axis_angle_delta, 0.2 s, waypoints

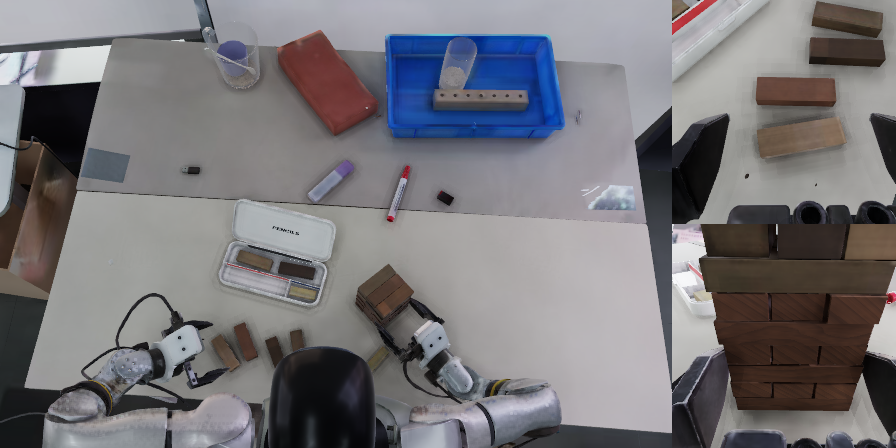R 227 -115 35, 75 64 -15, 65 -76 -1, 70. L 155 204 64, 34 -69 -64, -90 -44 0, 80. Camera -16 -16 1086, 37 1 -93, 1 -100 0

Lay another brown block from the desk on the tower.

right position: 0.0 0.0 0.0; rotation: -0.97 0.22 0.12 0.1; gripper: 5.7
left position: -1.4 1.1 -0.9; rotation: -0.06 0.07 1.00 8.6; gripper: 8.1
